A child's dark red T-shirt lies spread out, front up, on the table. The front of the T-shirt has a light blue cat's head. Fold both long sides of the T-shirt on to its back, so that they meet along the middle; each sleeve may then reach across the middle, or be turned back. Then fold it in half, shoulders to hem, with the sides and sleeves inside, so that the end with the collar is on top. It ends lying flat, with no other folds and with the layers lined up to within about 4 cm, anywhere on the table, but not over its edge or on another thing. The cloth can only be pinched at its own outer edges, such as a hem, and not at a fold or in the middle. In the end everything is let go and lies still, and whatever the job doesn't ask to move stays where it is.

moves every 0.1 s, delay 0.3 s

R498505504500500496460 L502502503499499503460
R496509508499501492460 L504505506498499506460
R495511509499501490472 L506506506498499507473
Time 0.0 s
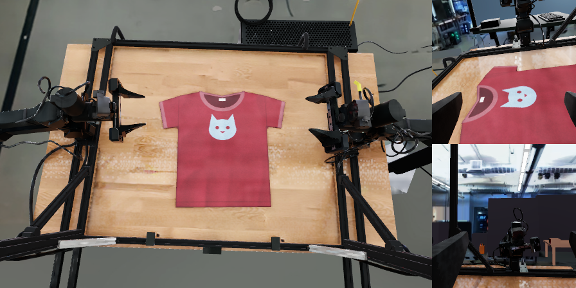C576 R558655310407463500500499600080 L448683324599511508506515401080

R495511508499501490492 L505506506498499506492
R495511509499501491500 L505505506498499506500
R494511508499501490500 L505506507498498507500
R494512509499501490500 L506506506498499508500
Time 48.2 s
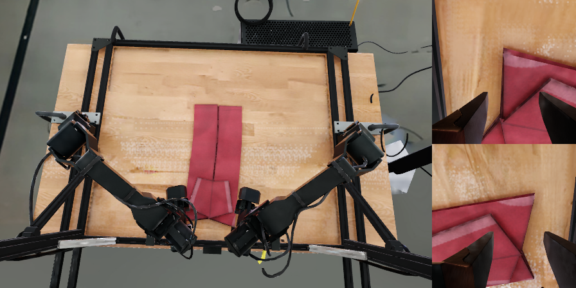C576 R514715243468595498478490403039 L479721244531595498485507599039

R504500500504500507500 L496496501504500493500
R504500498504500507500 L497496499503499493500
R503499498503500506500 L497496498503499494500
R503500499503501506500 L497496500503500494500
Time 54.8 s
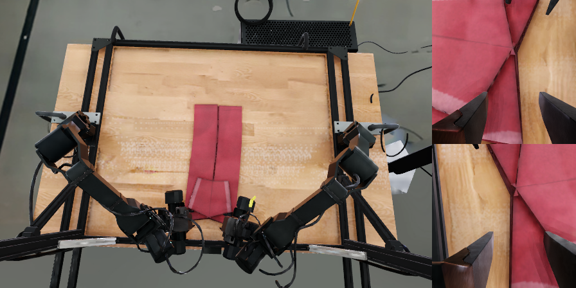C576 R507725241438576520528498596039 L483723244563577508509503400039

R500505500 L500506501
R501505500 L500505501
R501506500 L500505501
R501506500 L499504500
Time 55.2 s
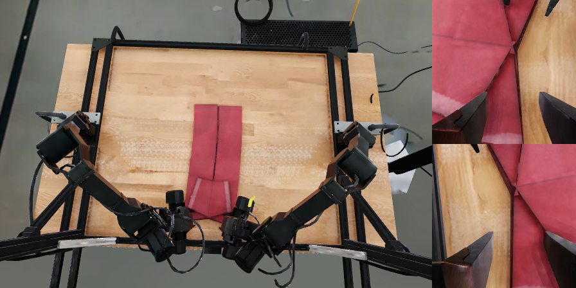C576 R506726241438576520528498596039 L483724244563577507508503400039

R501506501 L500503501
R501505501 L500502500
R501505502
R501505502500501499460 L500501501500500500460
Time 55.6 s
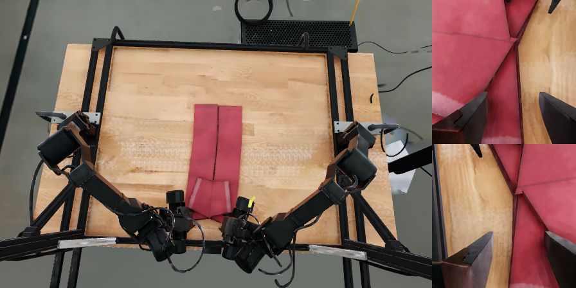C576 R506726241437575520528499596039 L483726244563577507508503400039

R501504501500501499460 L500501500500500500460
R501504500500500499473 L499502500500500500474
R502505501500500498488 L500501501500500500488
R501504502501500499488 L500501502500500500488
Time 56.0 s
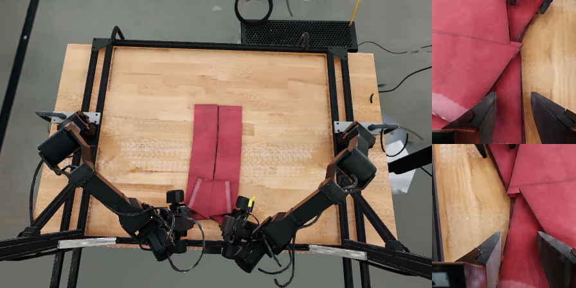C576 R506726241437575520529498596020 L483726244563577507508503400020

R501504502501500499488 L500501501500500500488
R502504501
R501504502
R501503501
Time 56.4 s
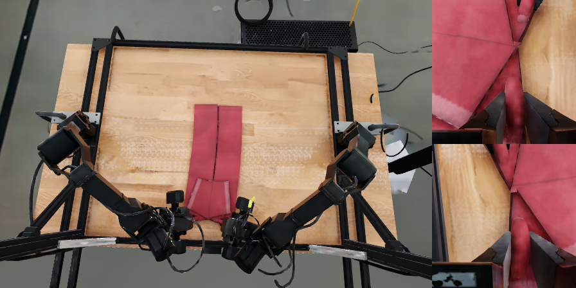C576 R506726241437575520529499596012 L483726244563577507508502400012

R501504502
R501503501
R501504502
R501503501
R502504501
R501503501
R501502501
R501503501
R501504502
R501503502
R502504501
R501504501
R501504501
R502504501
R501503502
R501504502
R501504502
R501504501
R501503502
R501504502
R501498503499500498490 L500494502
R502493505498500497490 L499489504499500501490
R502489505498500497490 L500486506498500502490
R501486504498500498490 L501483504497501502490
R500484503498499498490 L500483503497501501490
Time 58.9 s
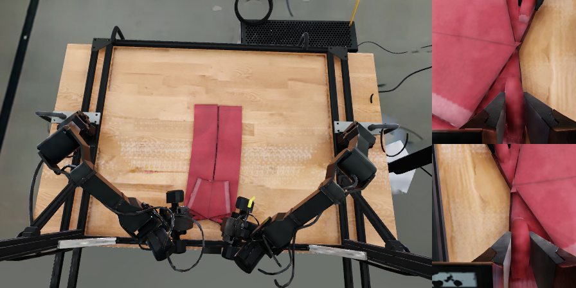C576 R506726241438576519529500596012 L483726245563578507508503400012

R500483503497499498490 L500483503498501501490
R500483504497500498490 L499483503498501501490
R500485503 L500484503497500501490
R500485502499499499490 L501485503498500501490
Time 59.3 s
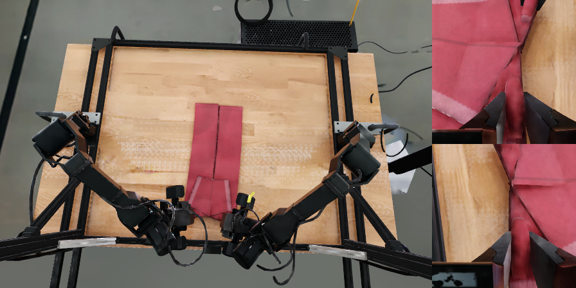C576 R507722243442580517528501596012 L483720247560580505508500400012

R500484503 L501484503499501501490
R500483504500499498490 L500484504500502501490
R500483504500499498490 L500483504500502501490
R500483503500498498490 L500484504
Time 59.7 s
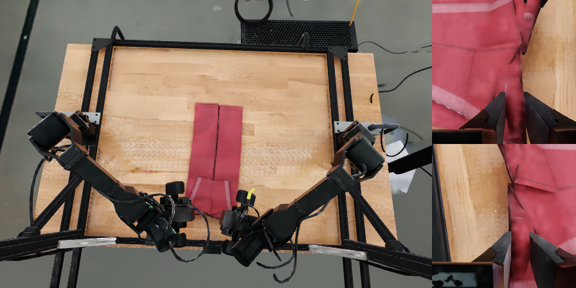C576 R507717245444581515528502596012 L483715250558581503508499400012

R499483504499498498490 L501482503500501501490
R500484504 L500483504
R500485504500499498490 L500485504500501501490
R500485505499499499490 L501486505
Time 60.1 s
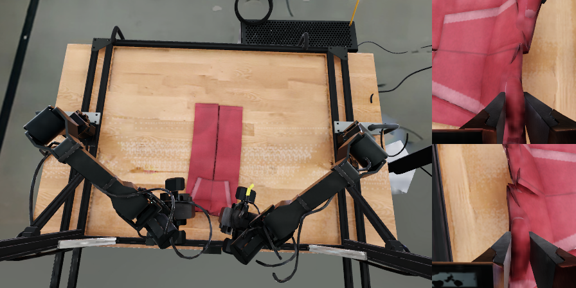C576 R507711246446583514526501597012 L483710252556583503506500400012

R500485506 L501485506498501501490
R500485508497499500490 L500485507497502500490
R500486508497499499490 L501485507497502500490
R501486508497499499490 L500486507497501500490
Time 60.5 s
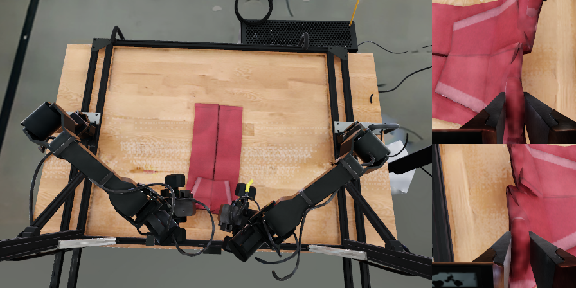C576 R507706248448585512524501597012 L484705254554584503505500400012

R501485508 L500485507497501500490
R501486507498499500490 L500485506497501500490
R500487507498498500490 L501487507
R501488508 L500488507498501500490
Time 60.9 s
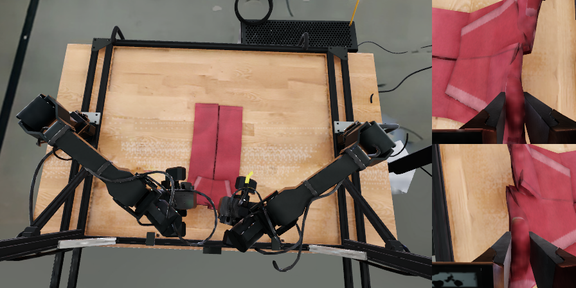C576 R508701252449586508523504597012 L484700257553585499504496400012

R501487508499499499490 L501487508
R501486509 L500486508499502500490
R501486509498499500490 L500485508
R501486509498498500490 L501486509499501500490
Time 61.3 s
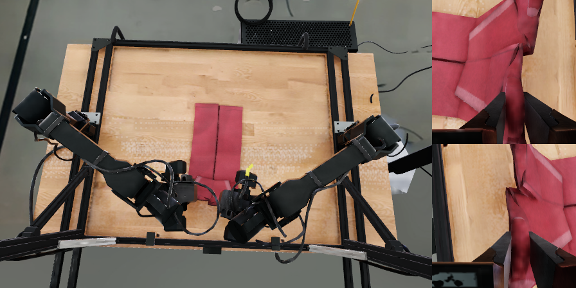C576 R508696255449586506521506597012 L484696261552585497503494400012

R501486509 L501486509
R501487509 L500486509498501500490
R500487508499499500490 L500487508
R500488509 L500488507499502500490
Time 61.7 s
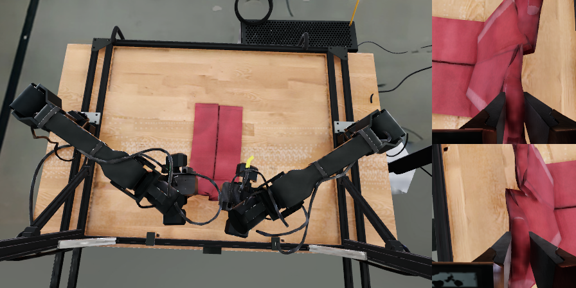C576 R508692259450587503520508598012 L485692265551586495502493400012

R500489511498499500490 L501489510498502500490
R501488511 L501488511
R502489511498499500490 L500489512
R502489511498498500490 L500490510498501500490
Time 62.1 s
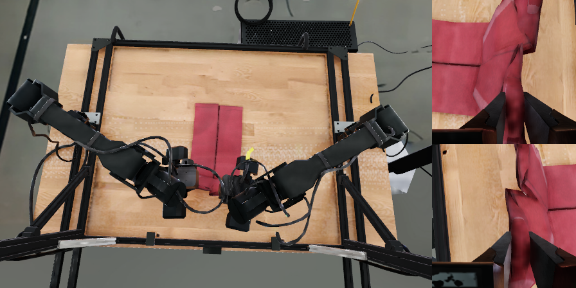C576 R509687262451587502519509598012 L485688268550586493501492400012

R501489512 L500490510
R501490512498499500490 L500489511498501500490
R501491510 L501489510498501499490
R501492510497499501490 L501491510497501499490
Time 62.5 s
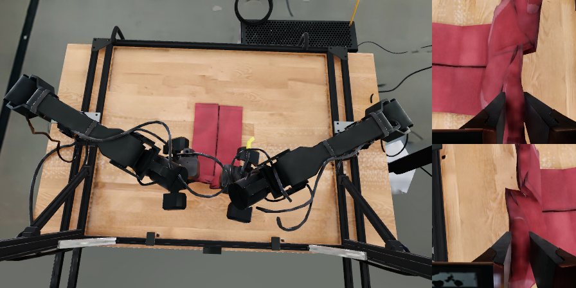C576 R509684267451587499517511598012 L486685273550586491500489401012

R501493511496499501490 L500493512496501499490
R501493514495499500490 L500494512495501500490
R501493514495499500490 L501494513496501500490
R502494514496499501490 L500494512496501500490
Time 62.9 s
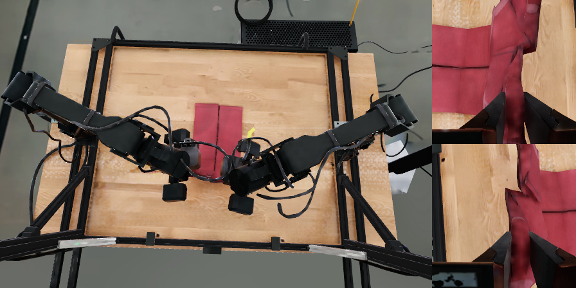C576 R509681272451587496516514598012 L486682278549586487499486401012

R502493514496500501490 L500494513496500499490
R501493514496500501490 L500494513495500500490
R501494512496500501490 L500494511496501499490
R501494512497499500490 L500495511497501499490
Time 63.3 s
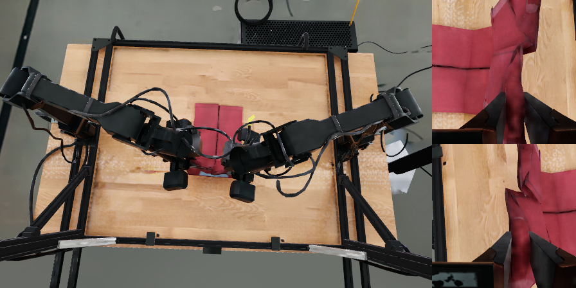C576 R510679278451586490515520597012 L487680283549585482499480402012

R501494512497499500490 L500496512497501500490
R501494514497499501490 L501496514
R501495515 L500495513497501499490
R501495514497499501490 L500495513
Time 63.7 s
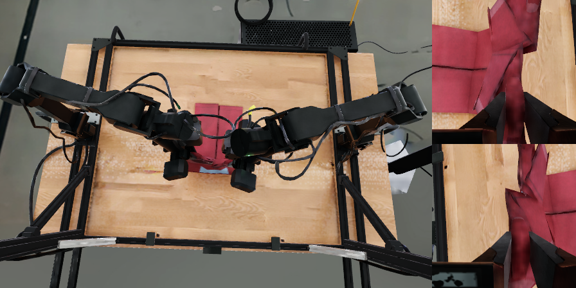C576 R510678283451586485515525596012 L487679288549584477499475403012

R501494513497499501490 L500494512497501499490
R501494514497499500490 L501495513497501500490
R502494512 L501494512
R501496513497499501490 L500497512498501500490
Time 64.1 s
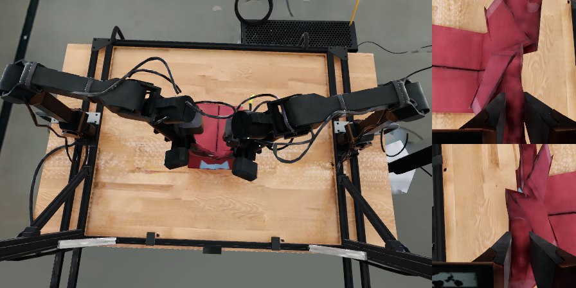C576 R511676289450585482514528595012 L488678294548584474499471404012

R501498513497499501490 L500499512497501499490
R501499514497499501490 L501500513497501499490
R501498514497499501490 L501500513497501500490
R501499514497500501490 L501499513497501499490
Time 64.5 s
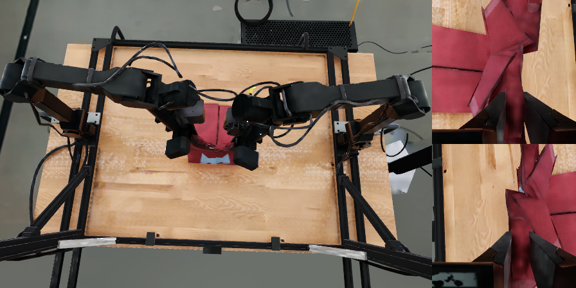C576 R511675294450584478513532594012 L488677300548583470498467406012

R501498514497500501490 L501500513497501499490
R502499514497499501490 L500501514497501500490
R501499512497499501490 L500499512497501500490
R501500512497499501490 L501501511497501499490
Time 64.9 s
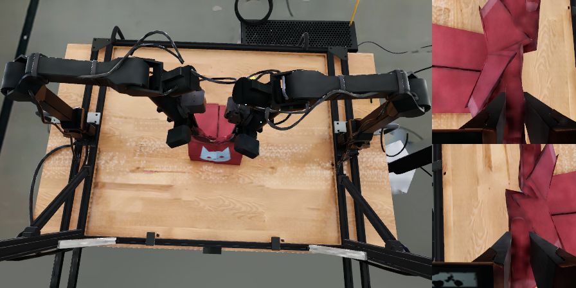C576 R512676300450583474512536593012 L489678305547581466498463407012

R501501512497499501490 L501503512497501499490
R501502513497499501490 L501505512497501500490
R501503513497499501490 L501504513497500500490
R501503513496499501490 L500504513497500500490
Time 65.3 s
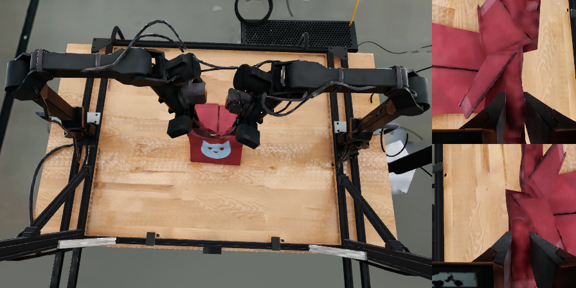C576 R512676305450581470511540591012 L489679311547580462497458409012

R501503513496499501490 L500504512497501499490
R501503513497499501490 L501504513497501499490
R501503511497499501490 L500504511
R501504510 L501505510498501500490
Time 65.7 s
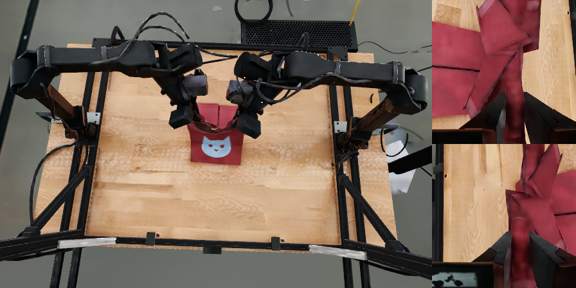C576 R513678311449579466509544589012 L489681316547578458497454411012

R501506511498500500490 L501508511498501500490
R501508512498500500490 L501508511498501499490
R501507512497499501490 L500508511498500499490
R501506512497499502490 L500508510497501500490
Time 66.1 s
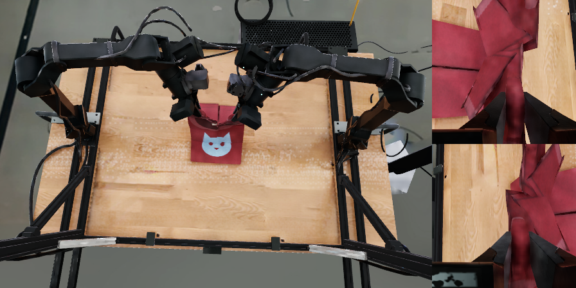C576 R513680316449578463508548588012 L490683321547576455496451413012

R501506512 L500508511
R500507511498499501490 L500508511498501500490
R500505509 L501507509
R501506509498500501490 L501508508498500499490
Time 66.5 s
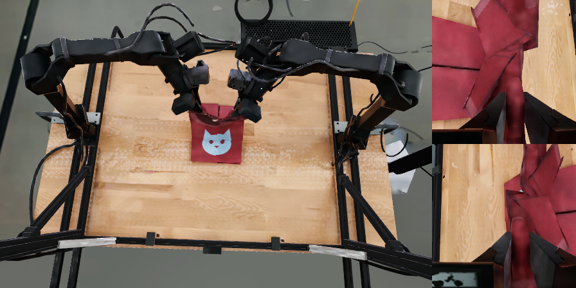C576 R514684321448575460507551586012 L490687325547574452495447415012

R501508510497500501490 L501509509498500499490
R501509510497499501490 L500510509498501500490
R500509510 L500510509498501500490
R500509509498500500490 L500510508
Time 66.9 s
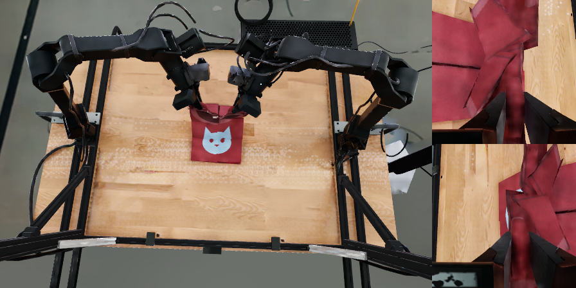C576 R514687324448574457506553584012 L490690329547572449495445417012

R500509510497500501490 L501511509498500500490
R501509510497499501490 L501511509497501500490
R501508509 L500509508
R500508508498500501490 L500510508498500500490
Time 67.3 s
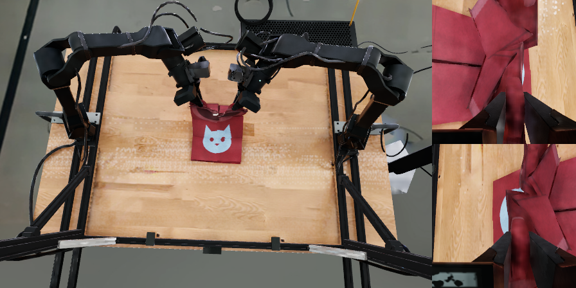C576 R515691328448572454505556583012 L490695333546571446494442419012

R500509508496500500490 L501511507497500500490
R501511508496500500490 L501511507496500500490
R500510508496500501490 L501512508497500500490
R500510507496500501490 L501512508497500500490
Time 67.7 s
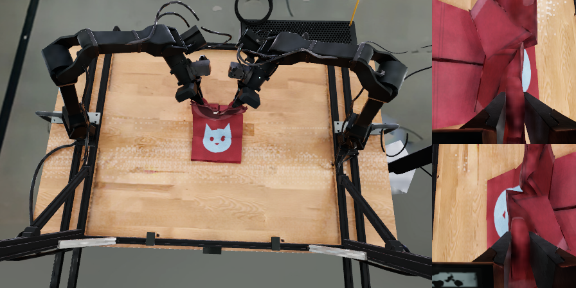C576 R515696332448570451504559580012 L491699336546568444494439421012

R500510508496500501490 L500513507496500500490
R501510508497500500490 L501512507496500500490
R500509507497500500490 L501510507497500500490
R500508506 L501510505
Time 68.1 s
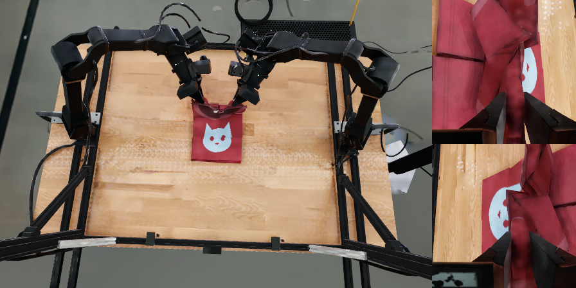C576 R515700335447567447504564577012 L491704339546565440495434425012

R500507505498500501490 L500509504499501500490
R500507505 L501509504
R500506504498500501490 L500508503499500500490
R500506503 L500506502499500500490
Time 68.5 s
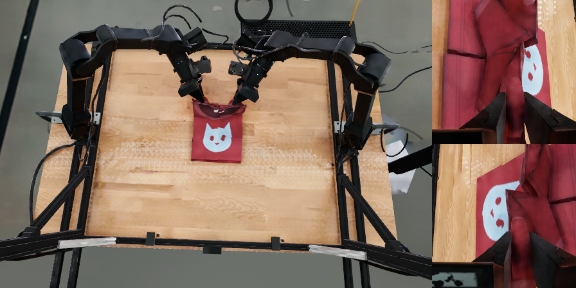C576 R516705338447565445504567574012 L491708342546563437495431427012

R500505503 L500507502
R500505503499500500490 L500507502499500500490
R500504502 L501505502
R500504502 L501505502499501500490
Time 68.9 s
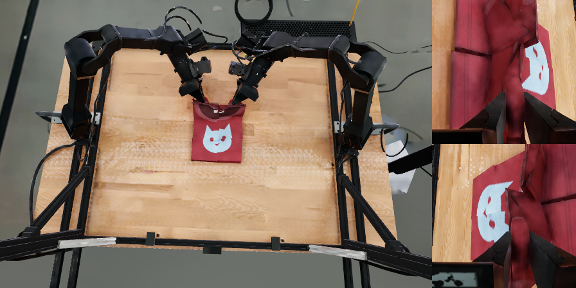C576 R516708339447563443503569573012 L491711343546561436495430429012

R500503502499500500490 L500506502
R500503503 L500505501
R500503503 L500504502
R499503503 L501504501499500501490
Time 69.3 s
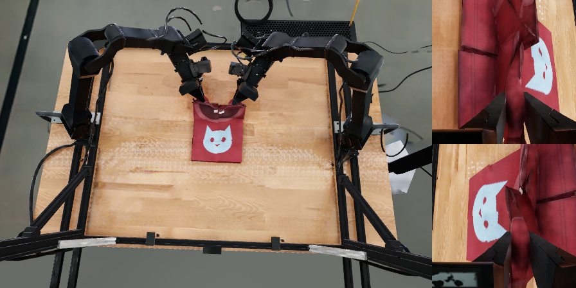C576 R516710340447562442503570572012 L491713344547559435494428431012

R500503502499500500490 L501505501
R500504503 L501504501
R500504503 L501503501
R500503503499500501490 L500504501
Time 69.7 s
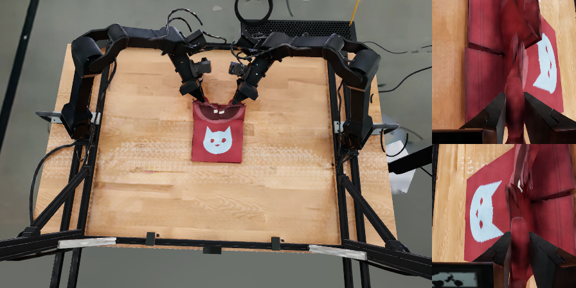C576 R516711341447561442503570571012 L491716345546559434495427431012

R500504502 L501504501500501499490
R500504502 L501503501
R500502501
hold
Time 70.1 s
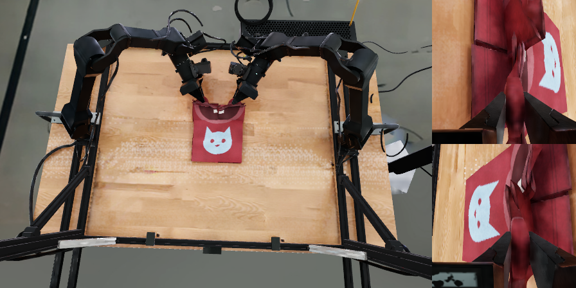C576 R516713342446559440502572570012 L491717346546559434495427432012

hold
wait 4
R500500501500500499518 L500500500499500500518
R500500500500500500518 L500500500499500500518
R500500501500500500515 L500499501500500500515
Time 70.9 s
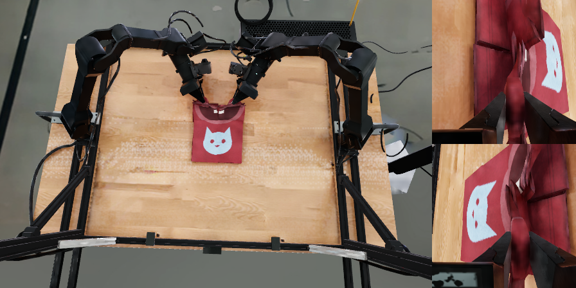C576 R516713342446559440502572569012 L491718346546559433495427432012

hold
hold
hold
hold
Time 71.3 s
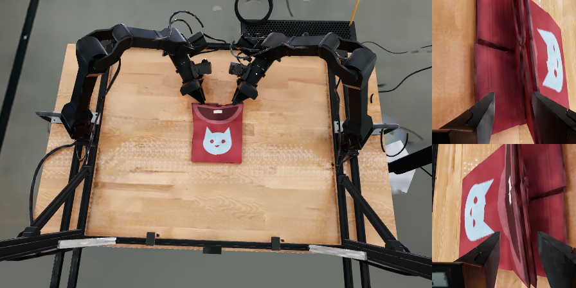C576 R516714342446560441503572570028 L491718346545559433495427432029

R503497503500500500511 L497496504500500500511
R506492508501500500511 L494494507500500500511
R508491509500500500507 L493492509500500500506
R508491509 L492492510
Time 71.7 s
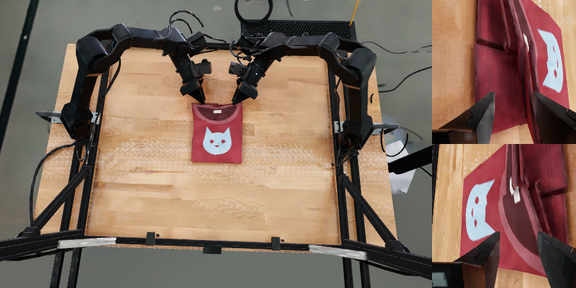C576 R516714342446560440503572570031 L491718346545559433495427432031

R505494506 L495493507
R504492505 L496493505
R505490505 L496490505
R505487507 L494488506
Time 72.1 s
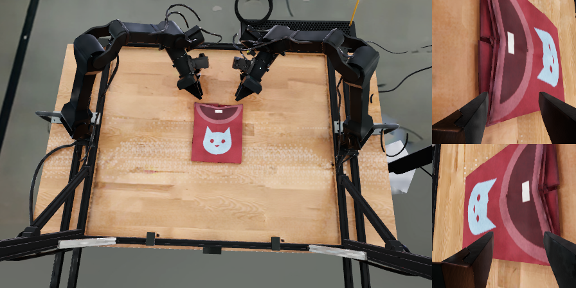C576 R519711346446560440503572570039 L488715350545559433495427432039

R506488506 L494488507
R506488506 L494489507
R506489507 L494488508
R505488506 L494489507
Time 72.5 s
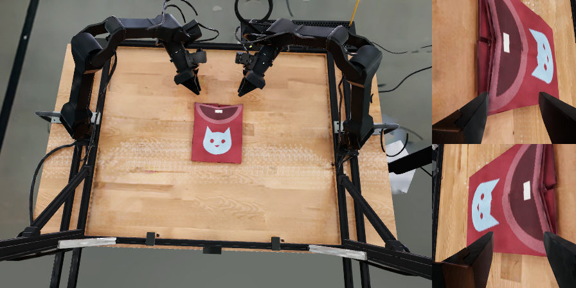C576 R521707348446560440503572569039 L487711352545559433495426432039

R504492504 L496492504
R504491504 L496492504
R506489506 L495490506
R506488507 L495488508
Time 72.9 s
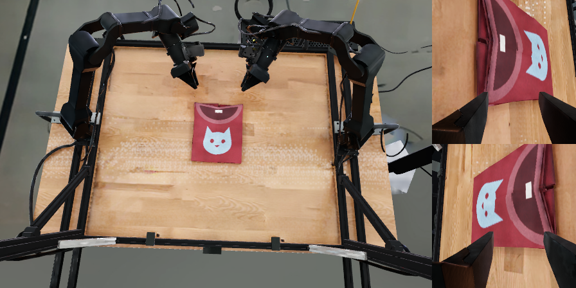C576 R524702351446560440503572569039 L485707355545558433495426433039

R506488507 L494488507
R506488507 L494489507
R506488506 L494489507
R506488507 L494489507
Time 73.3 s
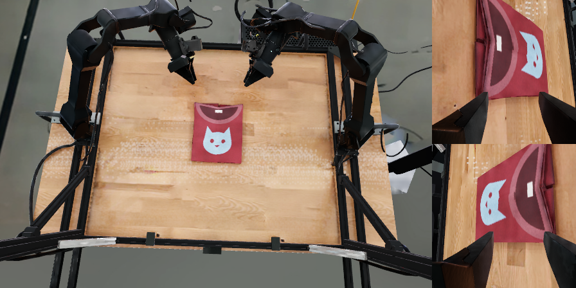C576 R526698353446560440503572569039 L483703358546558433494427432039

R504492504 L497493505
R501497501 L499497501
hold
hold
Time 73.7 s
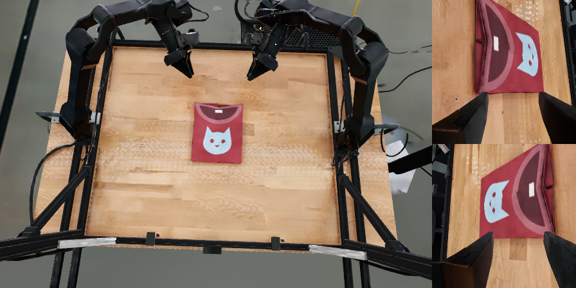C576 R528693355446560440503572569039 L481698361546558433494427432039

hold
hold
hold
hold
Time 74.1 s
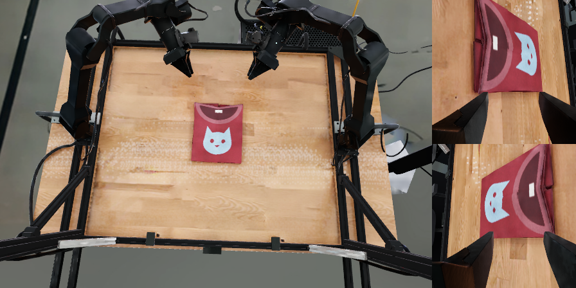C576 R528693356446560440502572570039 L481698361545558433494426433039

hold
hold
hold
hold
